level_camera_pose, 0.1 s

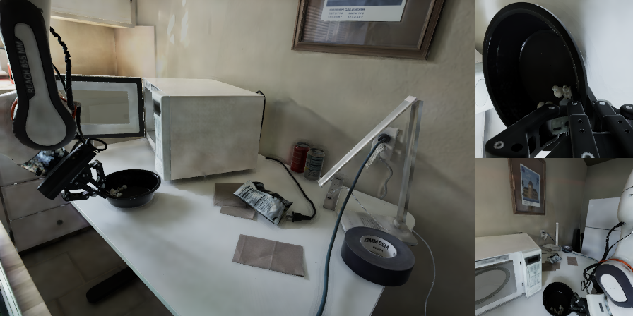R -352 405 676, 45 76 48, -52 66 -55, 9. Camera 452, 3 36 93, 100 -8 0
R412601419545576548448566445009

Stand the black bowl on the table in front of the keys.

R411601419545576548448565445000
